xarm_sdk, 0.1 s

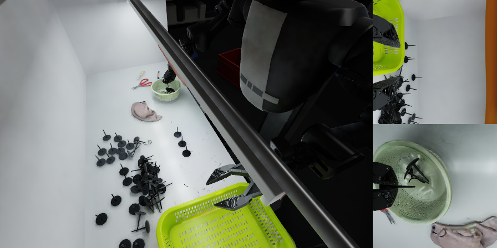R 242 -501 84, 39 -26 -88, 91 2 40, 4. L 382 228 207, 95 -16 -27, -17 -99 -1, 56. Camera 531 371 700, -29 -61 -74, -90 43 0
right.set_servo_cartesian([241.7, -500.6, 84.3, 155.3, 14.4, 84.6])
right.set_gripper_position(36)
left.set_servo_cartesian([382.3, 228.1, 207.2, -178.5, -74.4, -10.9])
left.set_gripper_position(515)

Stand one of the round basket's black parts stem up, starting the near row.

right.set_servo_cartesian([232.3, -503.8, 97.3, 153.5, 13.2, 83.6])
right.set_gripper_position(0)
left.set_gripper_position(513)
